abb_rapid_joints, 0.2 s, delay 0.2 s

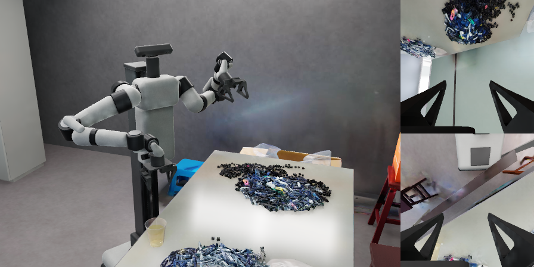R joints -3 73 -7 -141 -24 -49 -91, 346 -176 81, -3 4 -100, 4 100 4, 90. L joints 47 71 126 -141 10 -67 -75, 322 261 360, 81 4 -59, -4 100 0, 89. Torso joints 560. Base. Camera 1565 -885 806, -75 56 -34, 60 80 0
T_ROB_R: MoveAbsJ [-2.9,72.7,-7.2,-140.9,-23.7,-49.5,-90.6], vmax, fine, tool0;
T_ROB_R: g_MoveTo 89.6;
T_ROB_L: MoveAbsJ [47.0,70.9,125.6,-140.9,10.4,-67.1,-74.7], vmax, fine, tool0;
T_ROB_L: g_MoveTo 89.3;
Set_torso [560.0];
Set_base [0.0,0.0,0.0];

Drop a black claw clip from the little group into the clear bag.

T_ROB_R: g_MoveTo 88.7;
Set_base [13.3,3.5,-0.9];
